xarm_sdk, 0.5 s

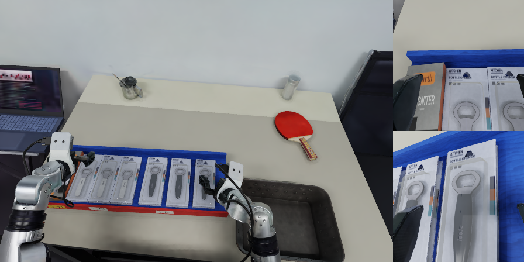R 364 -74 112, 69 39 -61, 10 -88 -45, 79. L 382 338 169, 81 8 -58, 6 -100 -7, 79. Camera 23 -37 774, 63 4 -78, 9 -100 3
right.set_servo_cartesian([364.2, -73.9, 112.5, -143.1, -40.7, -19.5])
right.set_gripper_position(842)
left.set_servo_cartesian([382.3, 338.2, 169.4, -173.5, -54.0, -2.1])
left.set_gripper_position(844)

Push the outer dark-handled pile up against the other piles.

right.set_servo_cartesian([362.6, -67.1, 92.1, -143.0, -40.5, -19.5])
right.set_gripper_position(844)
left.set_servo_cartesian([382.3, 338.3, 169.2, -173.4, -54.0, -2.2])
left.set_gripper_position(850)
